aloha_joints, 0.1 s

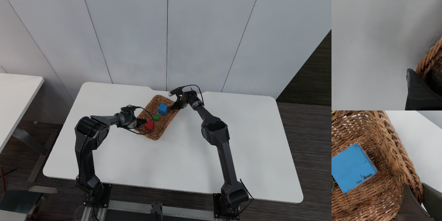R joints 23 144 -123 3 47 -15, 540 -59 80, 34 24 -91, 59 -80 1, 20. L joints -23 112 -58 29 27 -61, 376 200 81, 34 9 -94, 26 -97 0, 21. Camera -174 -25 1059, 57 3 -82, 7 -100 1
[-0.393, 1.948, -1.020, 0.498, 0.463, -1.072, 0.21, 0.401, 2.514, -2.148, 0.050, 0.828, -0.265, 0.20]

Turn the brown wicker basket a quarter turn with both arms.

[-0.388, 1.951, -1.021, 0.496, 0.460, -1.077, 0.00, 0.406, 2.507, -2.134, 0.048, 0.821, -0.255, 0.00]
